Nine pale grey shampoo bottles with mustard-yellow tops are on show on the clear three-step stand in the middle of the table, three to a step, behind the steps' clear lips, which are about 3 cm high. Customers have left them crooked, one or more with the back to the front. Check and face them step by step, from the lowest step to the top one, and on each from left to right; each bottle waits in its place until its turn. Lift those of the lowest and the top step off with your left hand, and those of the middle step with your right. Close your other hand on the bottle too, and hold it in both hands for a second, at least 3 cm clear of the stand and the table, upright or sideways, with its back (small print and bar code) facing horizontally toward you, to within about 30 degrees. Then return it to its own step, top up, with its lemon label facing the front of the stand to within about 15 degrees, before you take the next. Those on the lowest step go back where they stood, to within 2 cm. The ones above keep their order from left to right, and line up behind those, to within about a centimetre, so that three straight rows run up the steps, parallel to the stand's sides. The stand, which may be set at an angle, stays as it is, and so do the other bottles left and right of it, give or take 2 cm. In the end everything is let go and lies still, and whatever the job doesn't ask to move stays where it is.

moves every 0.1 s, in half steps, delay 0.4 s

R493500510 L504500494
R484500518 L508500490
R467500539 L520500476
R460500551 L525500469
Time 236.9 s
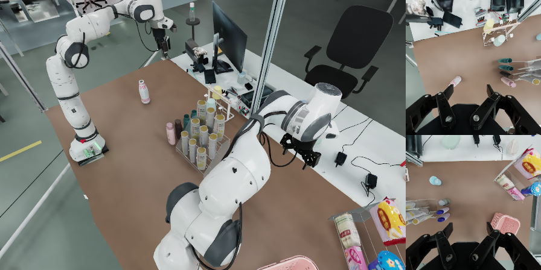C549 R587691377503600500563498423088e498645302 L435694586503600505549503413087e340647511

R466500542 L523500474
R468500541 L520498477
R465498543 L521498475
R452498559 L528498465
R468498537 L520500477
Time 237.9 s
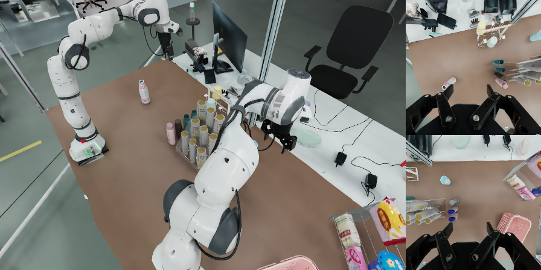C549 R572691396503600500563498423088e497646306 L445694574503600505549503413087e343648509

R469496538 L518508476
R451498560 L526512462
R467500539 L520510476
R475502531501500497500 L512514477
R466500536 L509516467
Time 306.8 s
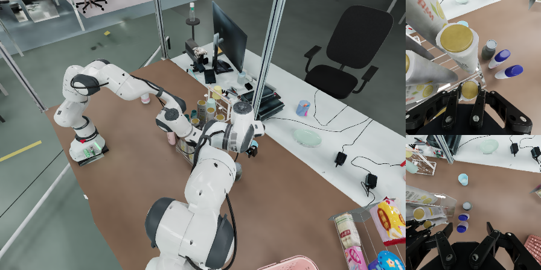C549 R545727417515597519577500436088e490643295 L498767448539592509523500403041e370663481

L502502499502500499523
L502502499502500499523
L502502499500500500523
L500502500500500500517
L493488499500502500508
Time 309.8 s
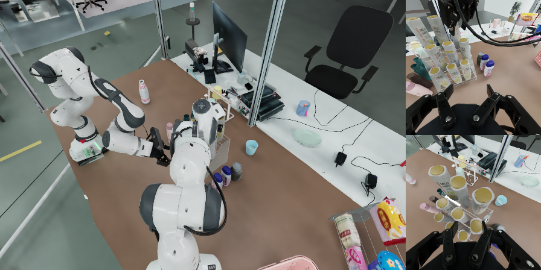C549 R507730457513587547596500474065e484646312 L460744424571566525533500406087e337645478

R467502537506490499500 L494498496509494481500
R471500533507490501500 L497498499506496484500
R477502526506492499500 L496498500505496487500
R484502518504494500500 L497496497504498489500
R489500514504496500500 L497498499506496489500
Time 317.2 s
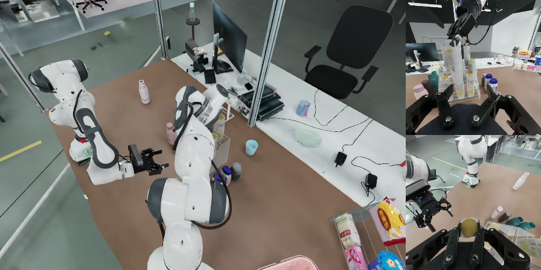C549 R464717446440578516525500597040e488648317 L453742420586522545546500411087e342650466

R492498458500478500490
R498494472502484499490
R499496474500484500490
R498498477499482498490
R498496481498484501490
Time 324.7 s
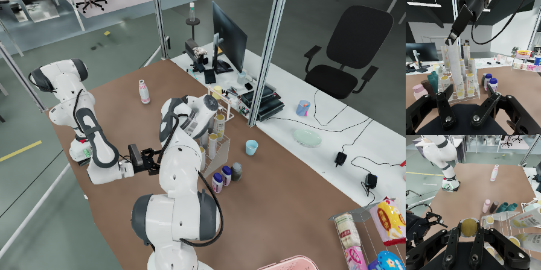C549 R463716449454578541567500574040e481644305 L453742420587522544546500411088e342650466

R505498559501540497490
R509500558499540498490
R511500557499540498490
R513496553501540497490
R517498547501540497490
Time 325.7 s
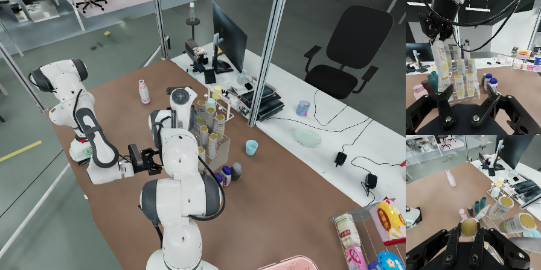C549 R468716475491579561599500514040e483648319 L453742420587522544546500411088e342650466

R532494527501540497490
R532496527501540497490
R531498525501540497490
R528496522498540496490
R523494520500540496490
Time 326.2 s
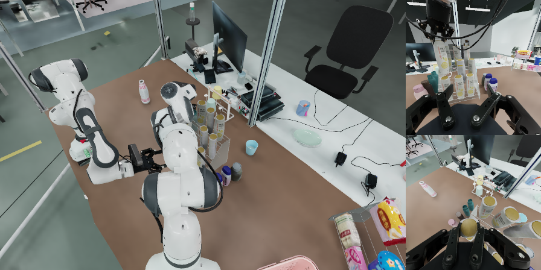C549 R477716483515579559597500474040e482653328 L453742420587522544546500411088e342650466

R516502515501542497490
R514510511501540497490
R510536507499540498490
R506552504499540498490
R502564504500532496490
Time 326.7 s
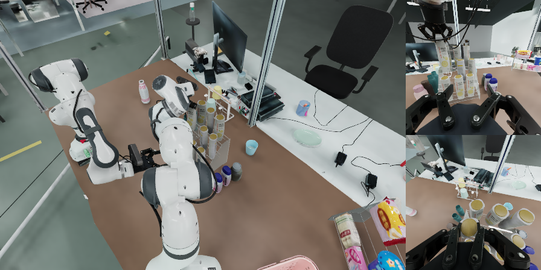C549 R484716488536579549581500441040e478659337 L453742420587522544546500411088e342650466

R501562502500524496490
R503544501501516497490
R505534502502508499490
R502528504
R501528502
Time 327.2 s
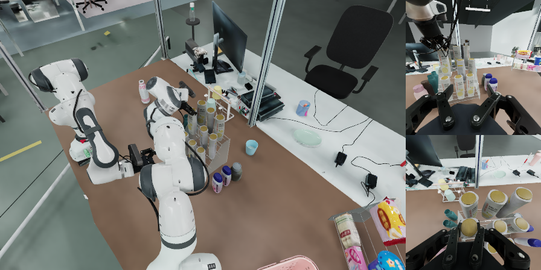C549 R485728488550580535558499419040e473669347 L453742420587522544546500411088e342650466

R501526502
R503510501
R503508501
R501508502
R501512502
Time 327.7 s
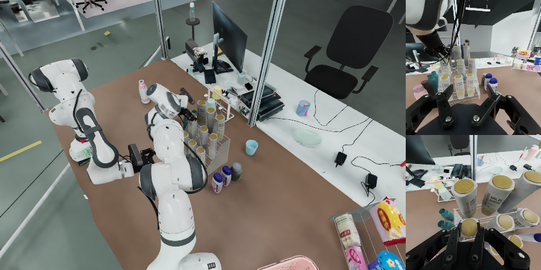C549 R485739488552579531552499415040e472672350 L453742420587522544546500411088e342650466

R501512502
R501508502
R501506502
R502506504
R502502504
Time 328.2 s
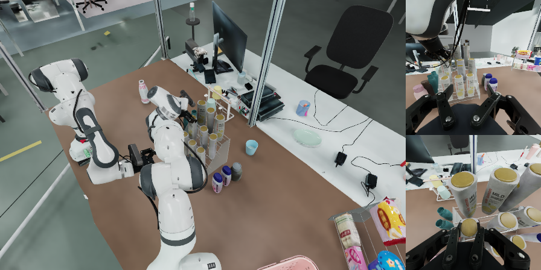C549 R485743488552579531552499415040e472673350 L453742420587522544546500411088e342650466

hold
hold
hold
R501500502501500497524
R501498502499500498524
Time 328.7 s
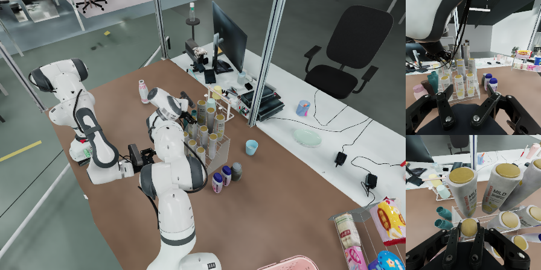C549 R485745488552579531552499415040e472673351 L453742420587522544546500411088e342650466

R500498500499500498524
R499500498500500500517
R492492493500500500508
R484476490
R477452480
R473440470498500501500
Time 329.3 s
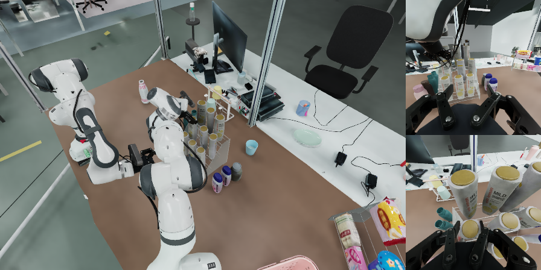C549 R486744489553579531552499415059e472673350 L453742420587522544546500411088e342650466

R482460475
R505478467495500504506
R521494460494500507506
R535492447495498509505
R537492446497498508500
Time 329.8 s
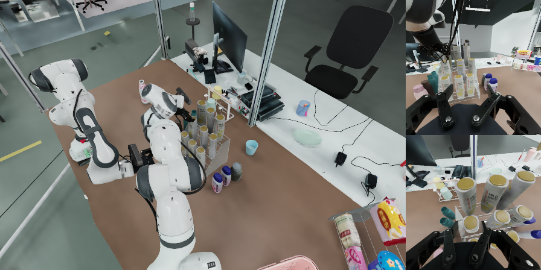C549 R481735485553579532552499415064e471669347 L453742420587522544546500411088e342650466

R533504452498498505500
R517506475
R512500479499498503500
R514498478497498503500
R517500475
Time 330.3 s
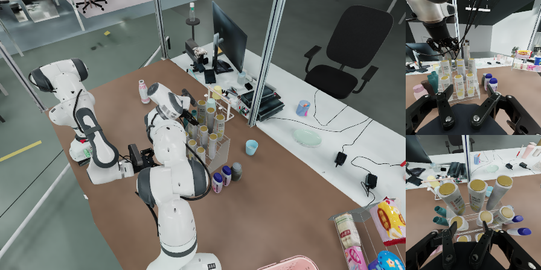C549 R488732474549582529552499415070e475660338 L453742420587522544546500411088e342650466

R512500479498498505500
R506502484
R508500488
R508498488
R505500487499500503500
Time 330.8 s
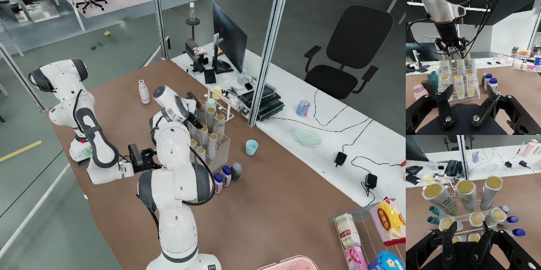C549 R492732469547584529553499415070e477656333 L453742420587522544546500411088e342650466

R509500485
R507500490
R500500496
R497500499
hold
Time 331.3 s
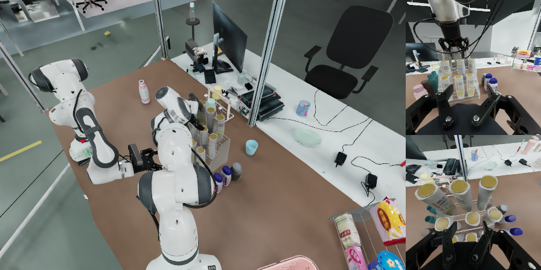C549 R495732466545585528553500415070e478654330 L453742420587522544546500411088e342650466

hold
R503514501496498502500
R507528501
R514542507
R516542510501500502500
R515534509
R512524508
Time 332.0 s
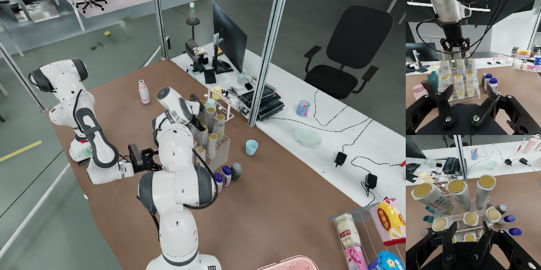C549 R495733465545585528553499416070e479654329 L453742420587522544546500411088e342650466

R508518507
R507516506
R508514507
R507512506
R507512506
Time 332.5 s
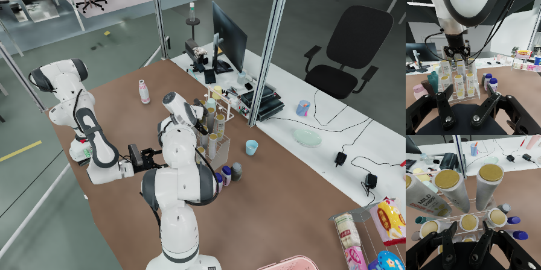C549 R499742467543586527554499416070e480656333 L453742420587522544546500411088e342650466

R507512506
R507510506
R504506505500500500460
R502502504500500500460
R501500502500500500460
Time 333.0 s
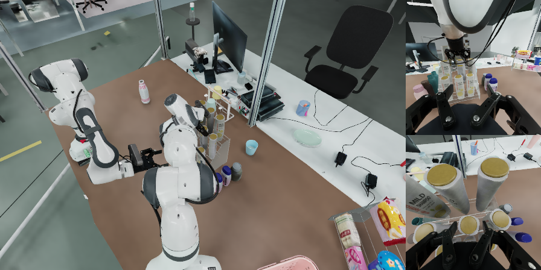C549 R500746468543586527554499416070e480657335 L453742420587522544546500411088e342650466

R500502500500500500460
R500502500500500500460
R500502500500500500460
R500502500500500500460
R500490500500500500460
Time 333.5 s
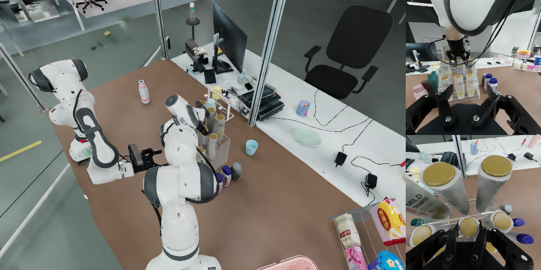C549 R501747468543586527553500416046e480658335 L453742420587522544546500411088e342650466

R500478500
R500448500
R500424500500502500490
R499436498
R499444498498504501490
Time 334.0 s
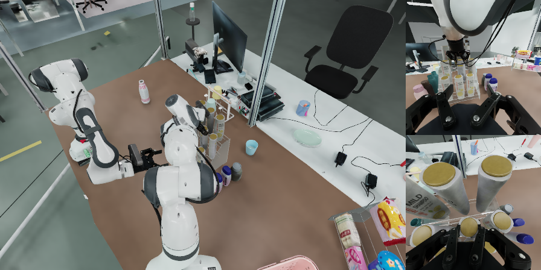C549 R501747468543586527554500416042e480657335 L453742420587522544546500411088e342650466

R500440500500506500490
R500432500500506500490
R496432495
R496442495
R488450488
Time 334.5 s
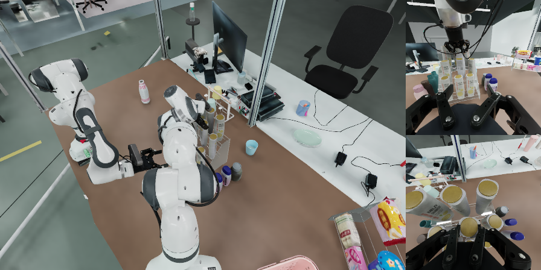C549 R501735468543586526552499415042e480656333 L453742420587522544546500411088e342650466

R477464478
R456486463
R449492455 L499500498
R446492445 L501500497500498500500
R446492445
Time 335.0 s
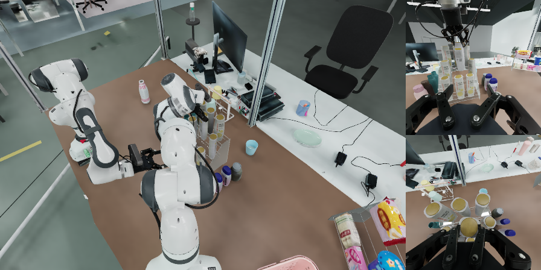C549 R500719467544586525550499413042e480654331 L453742420587522544546500411088e342650466

R457494454
R459494453 L499502498
R459494449
R458492447
R460492446
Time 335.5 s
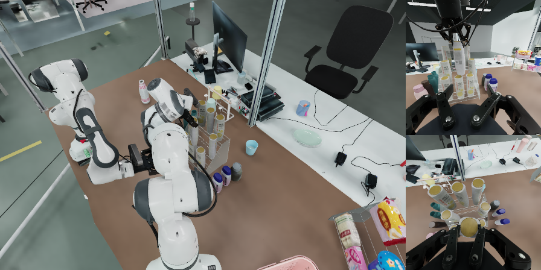C549 R486719456544587525550499413042e477649321 L454742420587523545546500411088e342650466

R463494444 L500500500
R465496443
R469494446
R478496457
R483498464
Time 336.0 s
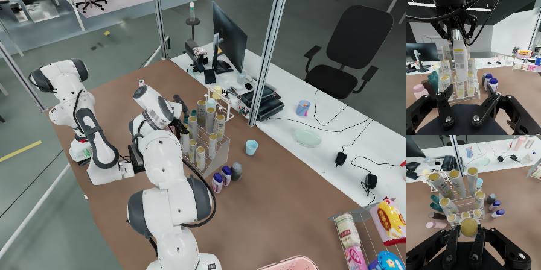C549 R475719444544587525550499413042e476646312 L453742420586522545546500411088e343650466

R485496472
R487494475
R490494478
R492496482
R492496484
